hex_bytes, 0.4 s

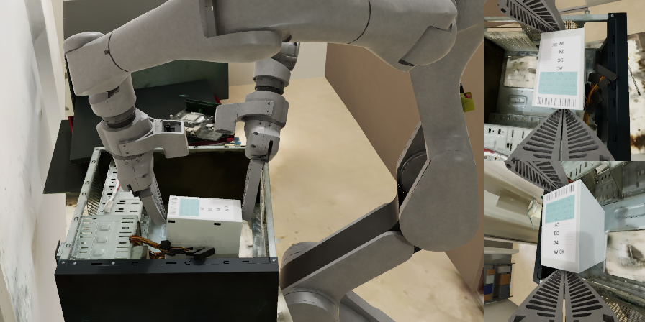R 10 784 976, -17 69 -70, -11 69 71, 0. L -153 780 954, 19 98 9, 9 8 -99, 0. Base. Camera 978, 0 56 83, 100 0 0

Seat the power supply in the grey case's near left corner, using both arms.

80A7F88C87F584688AFFF7F882E8DD796833895FFF800800800
